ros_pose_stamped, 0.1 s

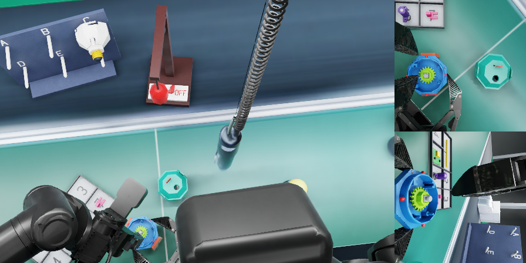R 166 187 47, 62 74 -26, 77 -64 0, 79. L 165 206 126, 12 -12 -99, -65 -76 1, 33. Camera 69 50 1217, 29 -3 -96, -11 -99 0
right_pose: {position: {x: 0.1660, y: 0.1870, z: 0.0471}, orientation: {x: -0.719, y: -0.337, z: -0.552, w: 0.255}}
right_gripper: {position: 0.0795}
left_pose: {position: {x: 0.1653, y: 0.2063, z: 0.1256}, orientation: {x: 0.934, y: -0.346, z: 0.077, w: 0.035}}
left_gripper: {position: 0.0330}

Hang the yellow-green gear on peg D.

right_pose: {position: {x: 0.1660, y: 0.1873, z: 0.0472}, orientation: {x: -0.719, y: -0.337, z: -0.551, w: 0.255}}
right_gripper: {position: 0.0665}
left_pose: {position: {x: 0.1610, y: 0.1977, z: 0.1247}, orientation: {x: 0.934, y: -0.347, z: 0.075, w: 0.030}}
left_gripper: {position: 0.0341}
